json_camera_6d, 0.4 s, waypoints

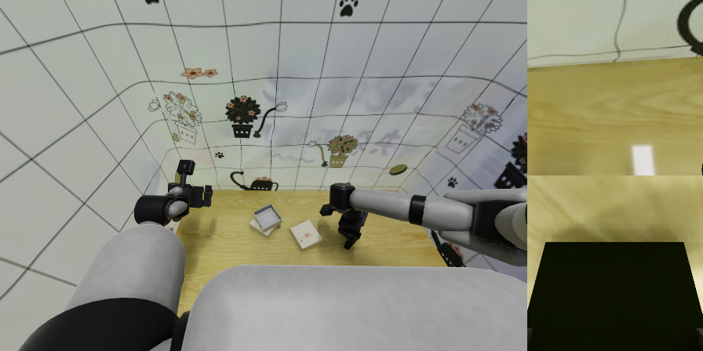R 326 205 665, 32 80 51, 56 -59 58, 69. L -227 56 647, 8 -7 99, 99 7 -8, 89. Base. Camera 686, 0 -69 -72
{"right": {"position": [0.326, 0.205, 0.665], "rotation": [-0.763, -0.100, 0.638, 0.561, -0.592, 0.578], "gripper": 0.069}, "left": {"position": [-0.227, 0.056, 0.647], "rotation": [0.062, -0.995, -0.079, 0.995, 0.068, -0.077], "gripper": 0.089}, "base": [0.000, 0.000, 0.000]}

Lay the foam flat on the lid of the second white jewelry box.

{"right": {"position": [0.315, 0.184, 0.649], "rotation": [-0.797, -0.244, 0.552, 0.572, -0.597, 0.562], "gripper": 0.067}, "left": {"position": [-0.227, 0.056, 0.647], "rotation": [0.063, -0.995, -0.078, 0.995, 0.069, -0.077], "gripper": 0.089}, "base": [0.000, 0.000, 0.000]}
